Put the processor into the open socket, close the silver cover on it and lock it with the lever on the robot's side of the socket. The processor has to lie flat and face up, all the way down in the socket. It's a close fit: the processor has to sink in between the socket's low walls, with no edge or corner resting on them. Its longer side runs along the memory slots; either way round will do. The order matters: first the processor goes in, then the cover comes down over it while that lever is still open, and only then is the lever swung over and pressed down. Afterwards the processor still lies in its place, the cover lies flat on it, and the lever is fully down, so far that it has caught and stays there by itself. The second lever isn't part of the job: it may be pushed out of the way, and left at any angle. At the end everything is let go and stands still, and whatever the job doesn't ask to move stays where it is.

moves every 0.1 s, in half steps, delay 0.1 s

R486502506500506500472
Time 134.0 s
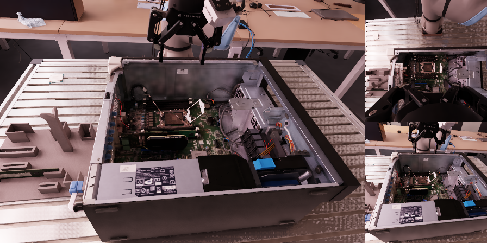C546 R505566358495600502599504510088

R471502514500510500472
R434506534499526499472
R402508551499538499490
R360510573499554499484
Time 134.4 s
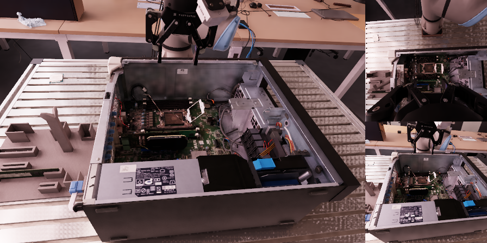C546 R501566359496600502600504505069

R327512588499566499500
R304512602499576499500
R291512610497582497500
R284510614496584499500
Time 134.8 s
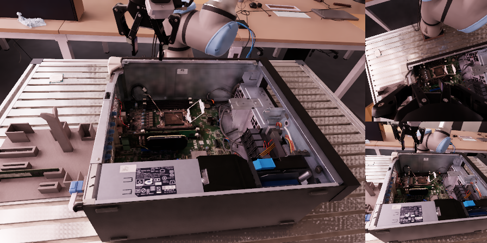C546 R482568368497600502598504480060

R282508617496586499500
R280506619496586499500
R277504619497586500500
R276506620499586499500
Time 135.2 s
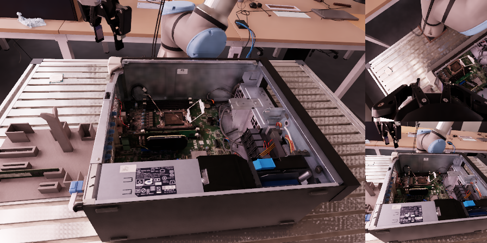C546 R456569382498600502585502447060

R275504619497586500500
R276520618496586499500
R277536616496586499500
R292568608496580499500
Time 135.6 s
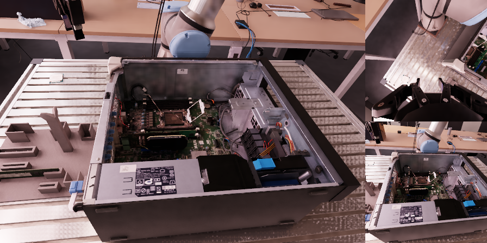C546 R429570395499600501561501421060

R306596602497572500500
R338630585499554499500
R366654572500536500500
R402666554500520500500
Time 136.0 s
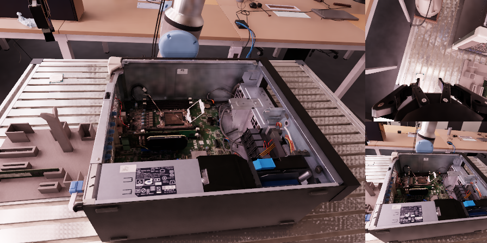C546 R408578406500600500537500407060

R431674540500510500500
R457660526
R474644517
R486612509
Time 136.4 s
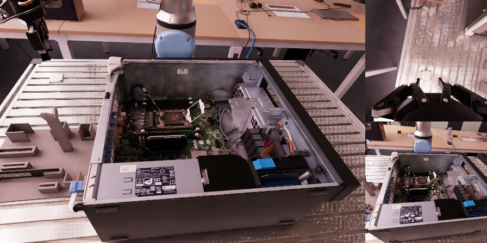C546 R396600412500600500529500404060

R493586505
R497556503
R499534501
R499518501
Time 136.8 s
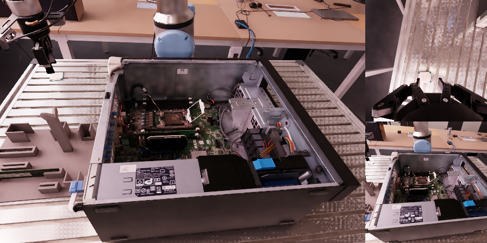C546 R394611413500600500529500404060

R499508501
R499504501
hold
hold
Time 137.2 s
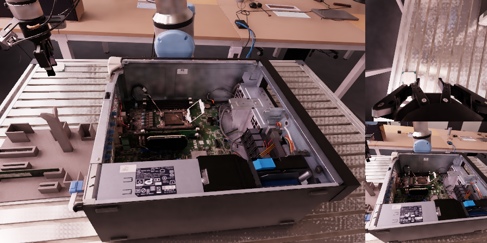C546 R394613413500600500529500404060

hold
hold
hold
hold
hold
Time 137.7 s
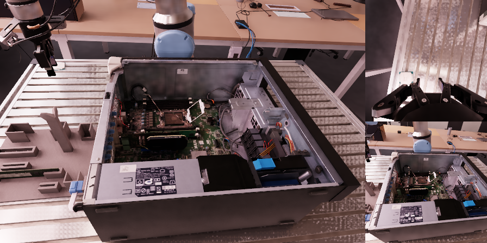C546 R394614413500600500529500404060

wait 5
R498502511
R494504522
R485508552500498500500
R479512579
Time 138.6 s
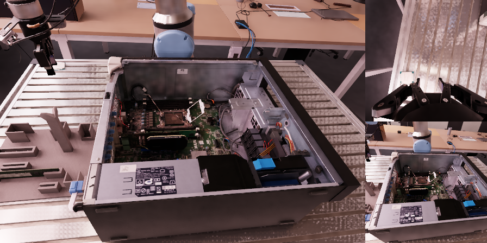C546 R394613414500600500529500404060

R473516600500494500500
R468518615500494500500
R473528600
R477538585
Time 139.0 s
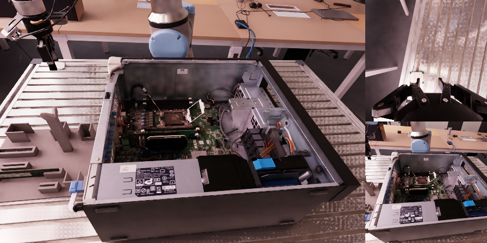C546 R391614423500600500530500405060

R486540557
R492540536
R497536519
R500532508
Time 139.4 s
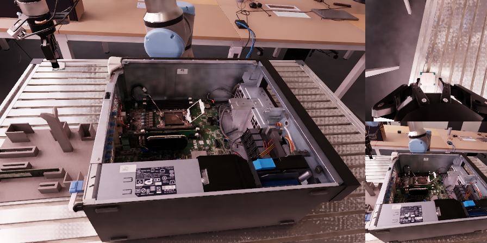C546 R388619433499600500532500405060

R502524504
R503518503
R503514503
R504510501
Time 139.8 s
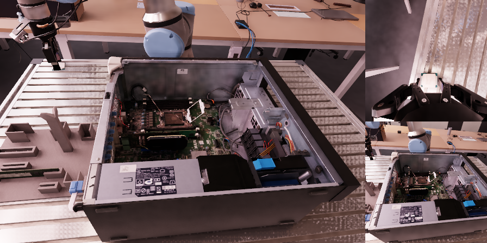C546 R388621434499600500532500405060

R504506501
R503504500
R503504500
R503504500
hold
R501502501500500500460
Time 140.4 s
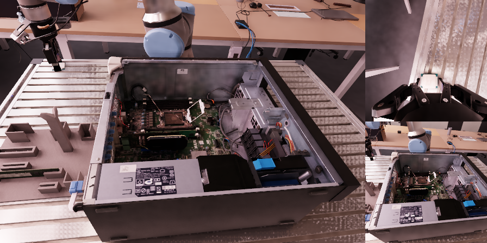C546 R388622434500600500532500405060

R500500500500500500460
R500500500500500500460
hold
R500500500500500500460
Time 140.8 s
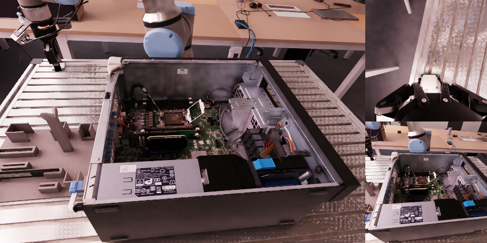C546 R388623434500600500532500405052

R500500500500500500460
R500484500500498500460
R500468500500496500490
R508434494500490500490
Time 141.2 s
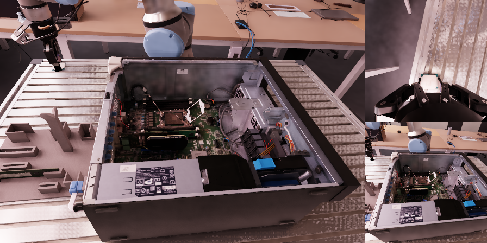C546 R388622434500600500532500405052

R515404489500482500490
R529360480500470500490
R543326471500458500490
R561300461500448500490
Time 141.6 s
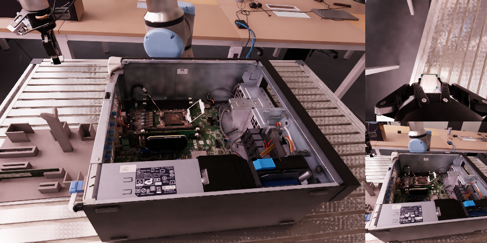C546 R390612433500600500538500408052

R576286453500442500490
R606298434500438500490
R631316419500436500490
R660350399500436500490
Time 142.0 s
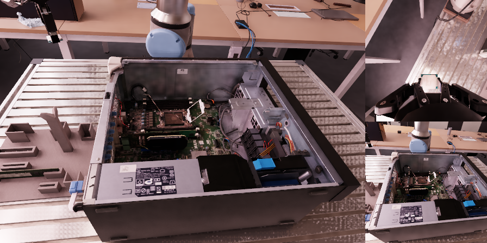C546 R399588427501600500558500419052

R681380389499436501490
R694414380499436501490
R707444375500436500490
R712466372500436500490
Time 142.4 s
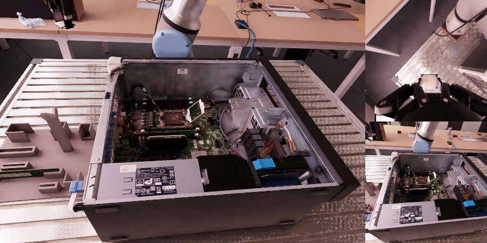C546 R416573416500600500575500434052

R715482372500436500490
R716492370500434500490
R718496371500434500490
R718500371500436500490
